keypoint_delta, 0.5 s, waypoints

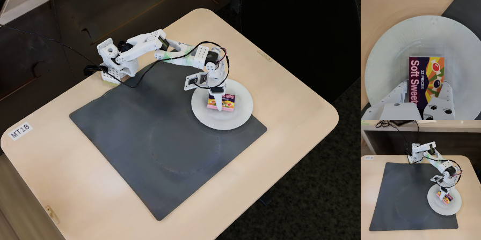R 112 916 603, 22 97 -7, -16 -3 -99, 42. Camera 938, 0 86 50, 100 0 0

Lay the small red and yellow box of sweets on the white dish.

R501500501505501513499499483
